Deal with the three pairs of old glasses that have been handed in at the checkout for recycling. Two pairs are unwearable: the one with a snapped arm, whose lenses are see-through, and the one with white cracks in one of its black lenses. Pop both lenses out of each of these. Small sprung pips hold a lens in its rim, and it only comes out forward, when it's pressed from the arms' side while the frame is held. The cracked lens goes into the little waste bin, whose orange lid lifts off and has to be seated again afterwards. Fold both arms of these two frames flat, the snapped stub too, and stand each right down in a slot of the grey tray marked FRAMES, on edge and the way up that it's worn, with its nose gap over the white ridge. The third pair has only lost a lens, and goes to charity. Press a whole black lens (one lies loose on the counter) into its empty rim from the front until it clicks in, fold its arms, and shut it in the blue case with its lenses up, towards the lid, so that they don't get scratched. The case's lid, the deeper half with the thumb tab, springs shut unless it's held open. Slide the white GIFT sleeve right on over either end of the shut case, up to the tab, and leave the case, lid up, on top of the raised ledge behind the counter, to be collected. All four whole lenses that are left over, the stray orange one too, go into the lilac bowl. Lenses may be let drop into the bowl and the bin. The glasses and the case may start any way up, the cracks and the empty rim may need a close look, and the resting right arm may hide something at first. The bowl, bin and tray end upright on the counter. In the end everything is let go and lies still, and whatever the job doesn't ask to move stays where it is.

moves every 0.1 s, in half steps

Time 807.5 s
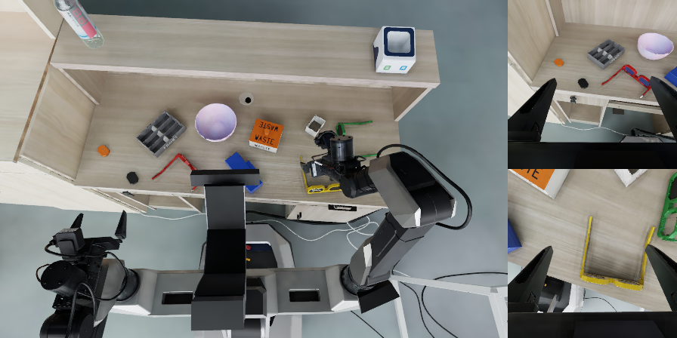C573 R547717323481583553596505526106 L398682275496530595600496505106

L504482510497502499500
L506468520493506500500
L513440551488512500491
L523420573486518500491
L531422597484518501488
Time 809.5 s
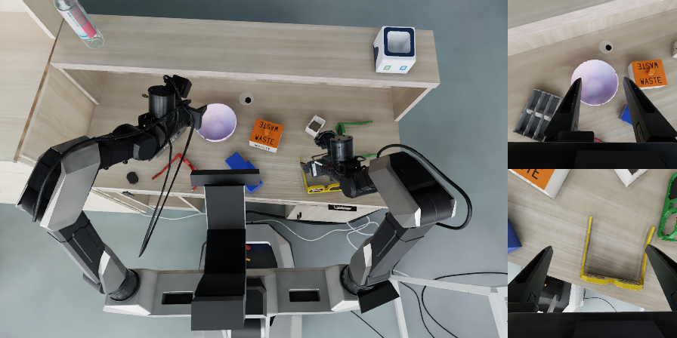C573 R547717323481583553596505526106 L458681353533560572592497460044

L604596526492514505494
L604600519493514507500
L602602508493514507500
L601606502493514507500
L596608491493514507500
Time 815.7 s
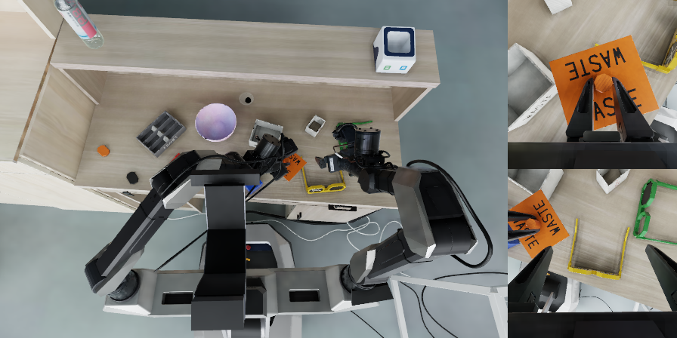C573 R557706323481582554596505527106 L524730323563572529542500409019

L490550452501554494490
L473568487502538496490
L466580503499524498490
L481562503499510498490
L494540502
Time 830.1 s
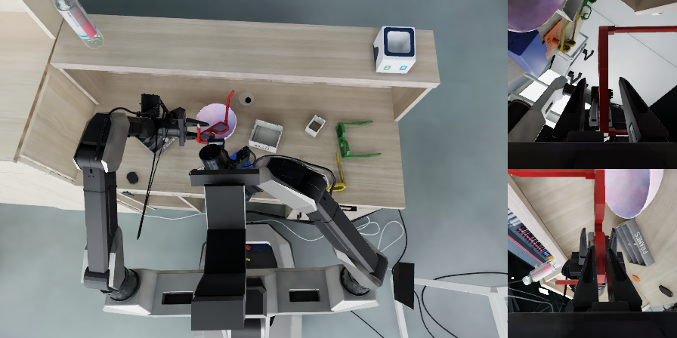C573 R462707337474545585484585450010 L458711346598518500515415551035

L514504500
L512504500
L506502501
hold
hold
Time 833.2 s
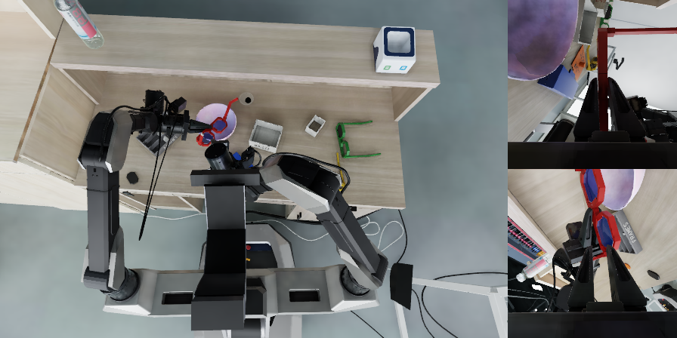C573 R464706336465553577487579440011 L459717351594534505533406511010

R523556618478494502486 L489518528546506520491
R521564610477492501493 L491518527548506519491
R516552580482494502500 L492520524548506519491
R513538558488498500500 L492520524546506520491
R506522527493498500500 L495514518533506515491
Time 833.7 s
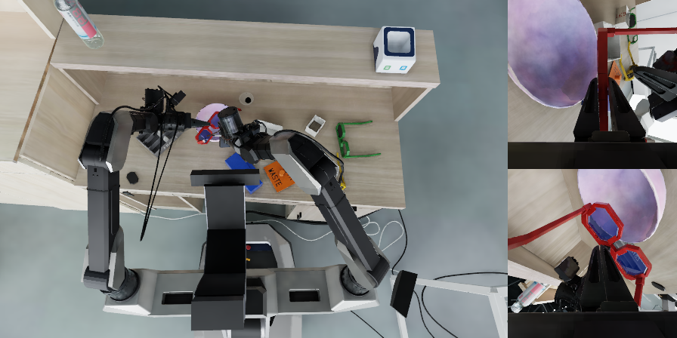C573 R467716355459563566490569428000 L456722358587546516549417472010

R502510511 L499506513521504508491
R505506504 L502502506512502504491
R505504504
R505504504
R505502504
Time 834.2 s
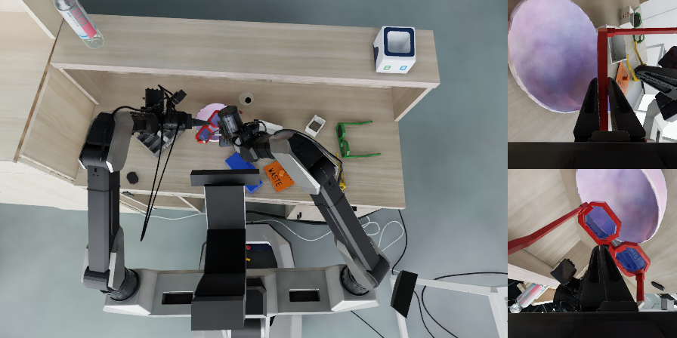C573 R467717356458563565490568427000 L456723359586547518550421466010

R504502502
R501502502
hold
hold
hold
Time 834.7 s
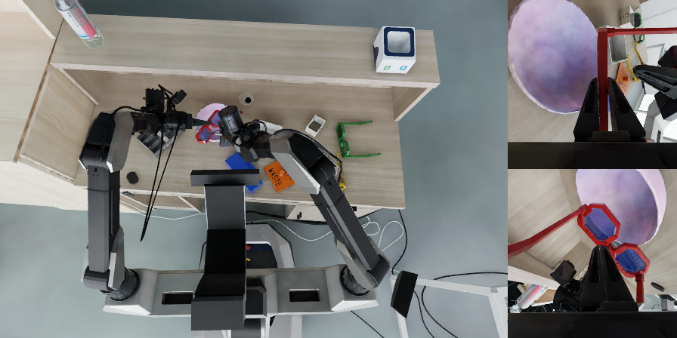C573 R467717356458563565490568427000 L456723359586547519550421465010

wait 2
R495512510
R491526520
R489538524501498497500
R491540520
R491532515
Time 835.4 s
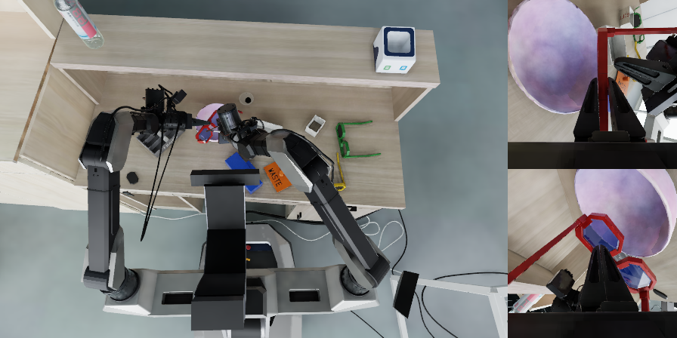C573 R465722361458563565490568428000 L456723359586547519550421465010

R493522512
R491518508
R492516505
R493516504
R495514503
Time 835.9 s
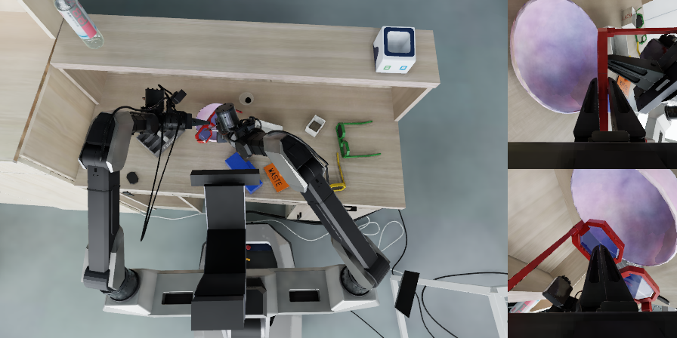C573 R463725363458563565490569428000 L455723359586548520552422465010

R494518502 L501498497
R494520502 L503498498
R494514502
R497506502
L497504499
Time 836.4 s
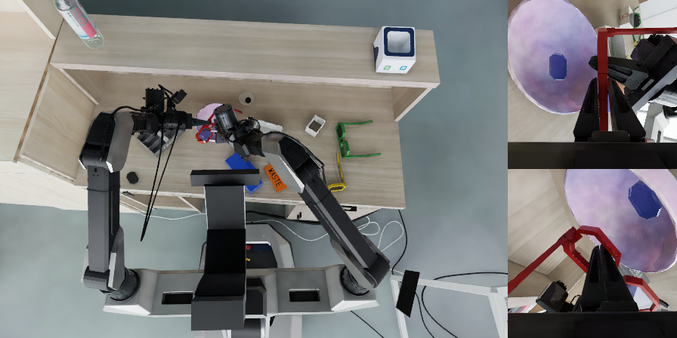C573 R462728363458563565491568428000 L456723359587546519550421465010

hold
hold
R505494497
R507488493
R521468477 L498500501
R531448463 L499498503
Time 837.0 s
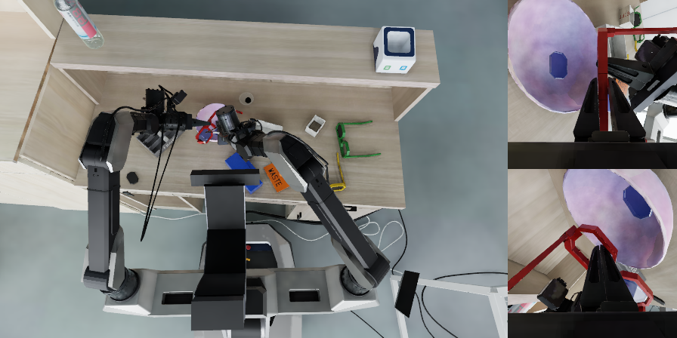C573 R465727360459565564492568427000 L456723358586547518550421465010

R528442466508494505500 L513492527515492486491
R519442474518488510500 L525488550528486473491
R509462487518488510500 L530494547531486471491
R503484498515490509500 L533504541527488471491
R502492503510494505500 L527504528520492480491
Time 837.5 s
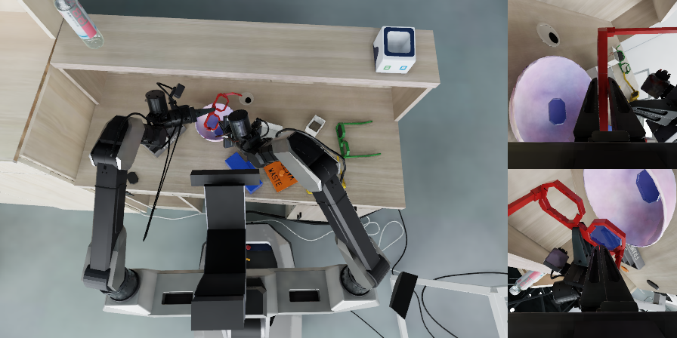C573 R468718356449553567493576435000 L461719371590521537538420453010

R506502501 L518504517516494488491
L508500509507498493491
L505498504
hold
hold
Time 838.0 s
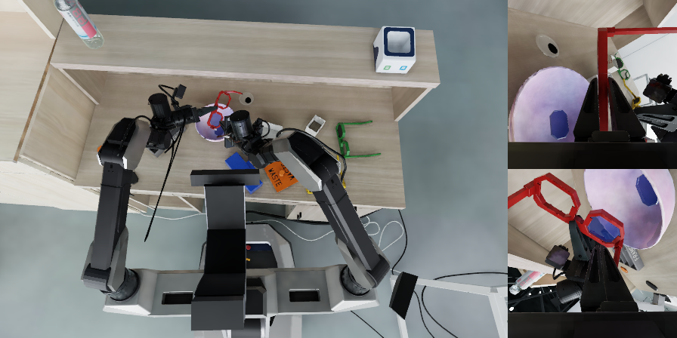C573 R468718357449553568493576435000 L463720373590516540536421450010

hold
L503500498
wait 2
R493510512
R483520522
R482530528500500500500
R486536523
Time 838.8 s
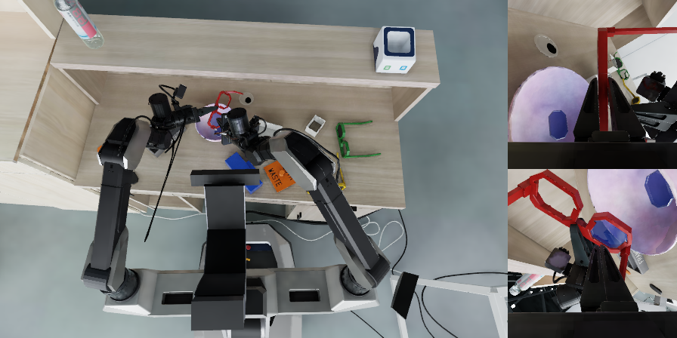C573 R465720360448552568493577436000 L463719372591515539535421450010

R491532520501498497500
R494524516
R496520512
R495518510
R495518508
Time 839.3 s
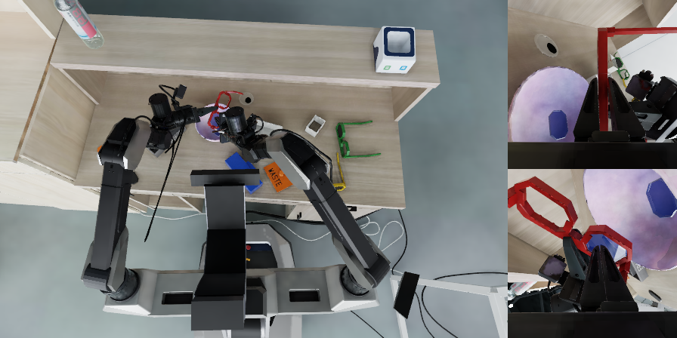C573 R463724364448551568494577437000 L463720372591516539535421450010

R498516508
R499518506
R498516508
R500514507
R500510504
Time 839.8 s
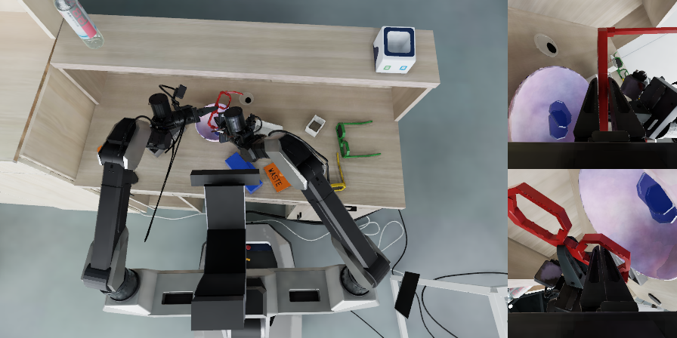C573 R462727365448552568494577437000 L463720372591516539535421450010

R501506502
hold
hold
hold
hold
R505494497
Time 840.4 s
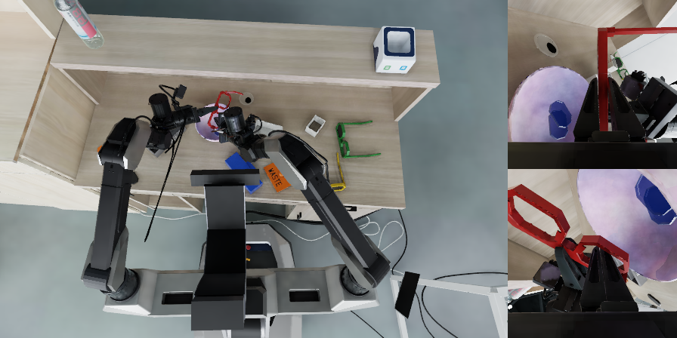C573 R462727365448552568494577437000 L463720372591516539535421450010

R507486493
R522468472 L498498494496500500491
R536450456 L497496488492502498491
R553426464505502511500 L495484463473506496491
R563412476508504521500 L493474440456510495491
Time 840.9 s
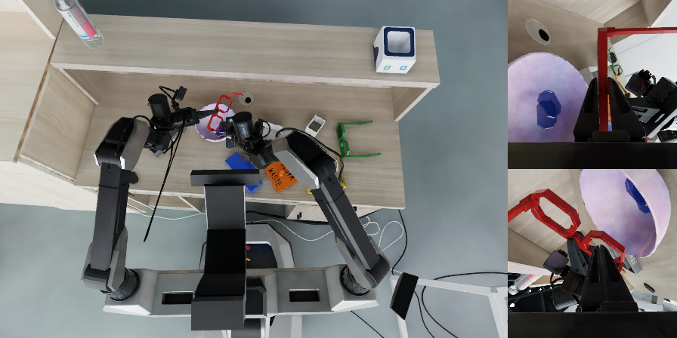C573 R470720357446550568492577437000 L463718367592519533532414460010

R572402501513506527500 L489466431450512496491
R582398521516508533500 L487464432452512495491
R566420522513506527500 L486470433451510493491
R546446513508504516500 L487476432451510493491
R520472506505502508500 L489482450463506498491
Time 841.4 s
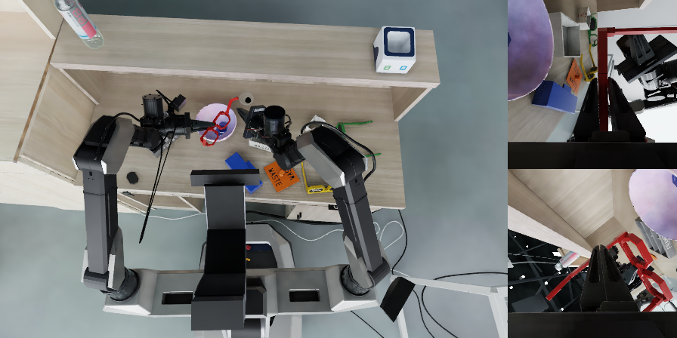C573 R484703360441532574474579445000 L462711350596524514524403496010

R504488500 L491488468476504499491
R501496497 L493494485490502499491
L493502497
L493504500
L494504499
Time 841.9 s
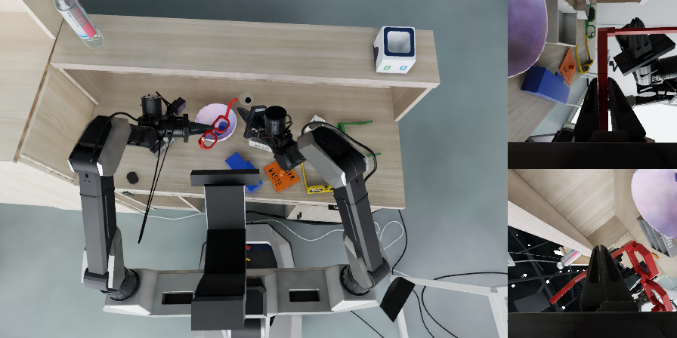C573 R484702360441531574473579445000 L462709347596524511524403503010

L496504500
L496502500
L496502500
hold
hold
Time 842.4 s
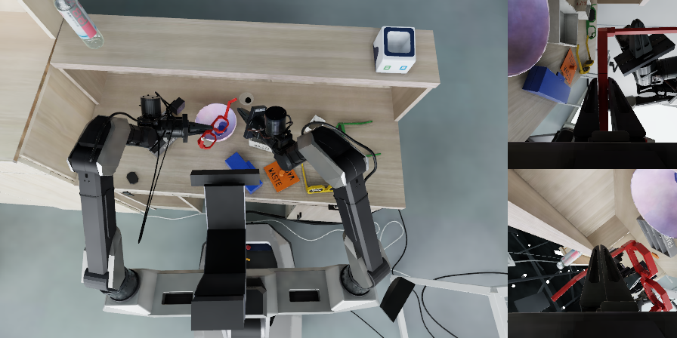C573 R484702360440531574473579445000 L461710347596524511524403503010

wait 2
R486496511
R473494524502498499500
R462486522
R455492507
R452492474
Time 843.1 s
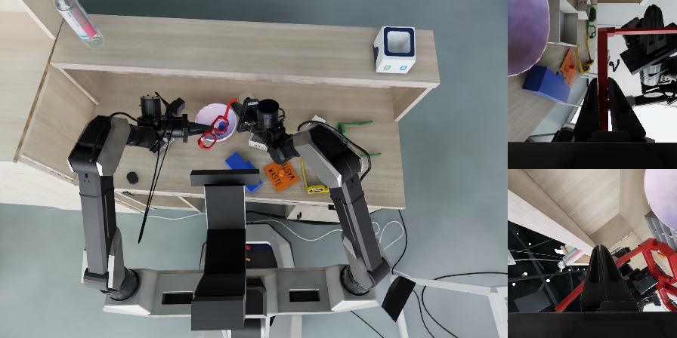C573 R478699363440530575473580446000 L461710347596524511524403503010

R454492451
R454508439
R450516440
R454528451
R464542462
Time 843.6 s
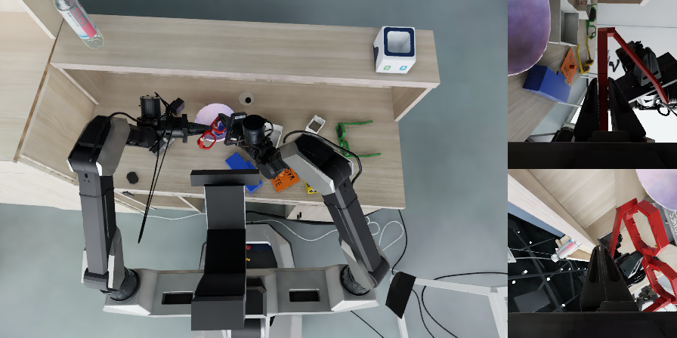C573 R469700353440529575472580447000 L461710347596524511524403504010

R478542476
R486536483
R492524488
R494518490
R506514484
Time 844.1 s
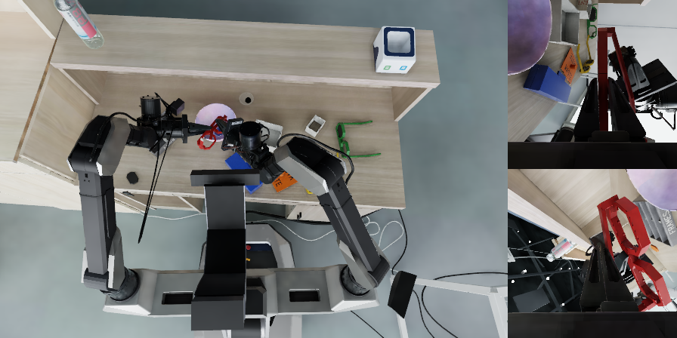C573 R467704351440528575472580447000 L461710347596525511524403504010

R517510478
R513500456
R502488444
R479478433
R462472434
